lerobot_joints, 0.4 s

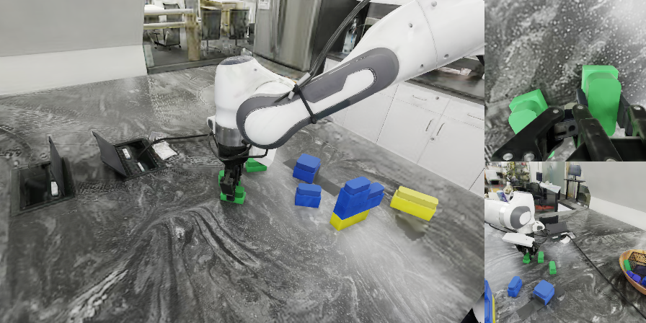R joints 1 32 12 -93 -7 124 -4, 672 134 21, -1 0 -100, -31 95 1, 31. Camera 375 574 499, 43 -70 -57, -84 -55 4
{"j1.pos": 1.1, "j2.pos": 31.7, "j3.pos": 11.9, "j4.pos": -93.1, "j5.pos": -7.1, "j6.pos": 124.2, "j7.pos": -3.9, "grip.pos": 35}

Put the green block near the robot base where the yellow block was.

{"j1.pos": 1.8, "j2.pos": 32.4, "j3.pos": 11.9, "j4.pos": -92.2, "j5.pos": -7.4, "j6.pos": 124.1, "j7.pos": -2.7, "grip.pos": 0}
